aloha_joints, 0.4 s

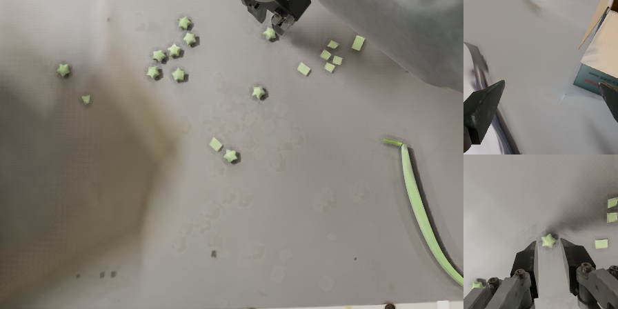R joints -7 55 -48 76 149 -10 72, 484 -169 28, 1 0 -100, -59 -81 0, 25. L joints 103 -46 -87 -86 -25 11 74, 289 580 254, 71 -39 -59, -47 -88 1, 88. Camera 146 -197 857, 21 8 -97, 3 -100 -8
[1.800, -0.798, -1.526, -1.495, -0.439, 0.189, 1.299, 1.00, -0.128, 0.958, -0.846, 1.323, 2.598, -0.172, 1.253, 0.28]

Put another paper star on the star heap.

[1.800, -0.798, -1.526, -1.495, -0.439, 0.189, 1.299, 1.00, -0.142, 0.976, -0.855, 1.291, 2.588, -0.182, 1.231, 0.28]
